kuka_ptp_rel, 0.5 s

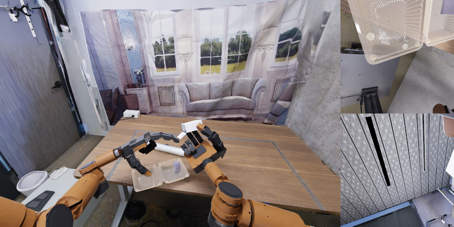R joints 129 -105 43 66 -51 -66 46, 671 -113 313, 29 36 89, -61 -65 46, 57, tips -87 -66 154, -125 -147 142, -98 -162 138, -37 -90 43, -19 -109 36. L joints -114 -107 -137 57 -88 -86 -91, 566 59 180, -51 -55 -66, 76 -66 -3, 151, tips -95 46 167, -184 208 113, -160 231 109, -37 91 42, -18 109 35. Torso joints 584. Base. Camera 87 -1 695, 88 0 -47, 0 -100 1

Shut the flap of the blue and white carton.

R: PTP_REL {A1 1.35, A2 2.77, A3 -4.18, A4 1.11, A5 3.20, A6 -2.10, A7 2.11}
R: GRIP(53.7)
L: PTP_REL {A1 -0.53, A2 3.84, A3 5.54, A4 2.22, A5 -4.56, A6 3.43, A7 -5.45}
L: SET_middle({middle_x 1.4, middle_y -1.2, middle_z 1.7})
